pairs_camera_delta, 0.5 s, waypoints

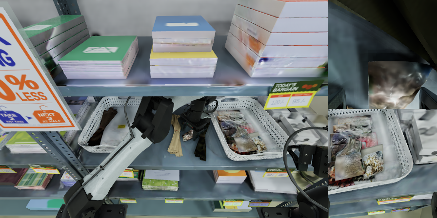R 412 117 407, 11 -11 99, 99 5 -11, 98. L 117 112 671, -11 83 55, 61 50 -62, 71. Camera 550, -2 -75 -67

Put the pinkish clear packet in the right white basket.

R: position x=+0 y=+0 z=+0 rotation rx=-0.3 ry=+0.0 rz=+0.1 grip=+1 | L: position x=-2 y=+8 z=+2 rotation rx=-1.0 ry=-0.9 rz=+0.9 grip=-1
